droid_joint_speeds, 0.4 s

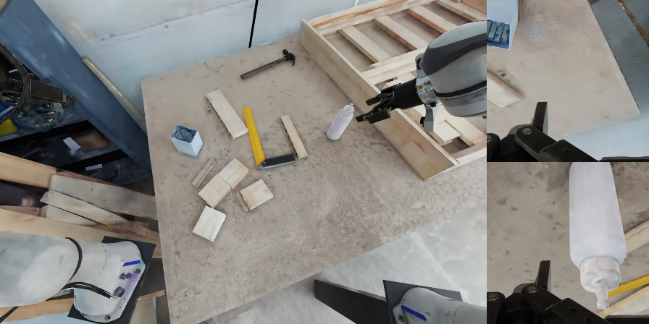R joints -17 10 29 -130 52 153 -96, 586 -305 173, 29 50 -82, -87 48 -1, 88. L joints 3 -62 9 -160 5 127 5, 350 539 384, 48 0 -88, -1 100 0, 88. Camera 70 9 684, 47 13 -88, 14 -99 -7

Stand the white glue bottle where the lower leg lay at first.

[0.12, 0.29, 0.00, 0.12, 0.02, 0.22, -0.04, 0.00, 0.00, 0.00, 0.00, 0.00, 0.00, 0.00, 0.00, 0.00]
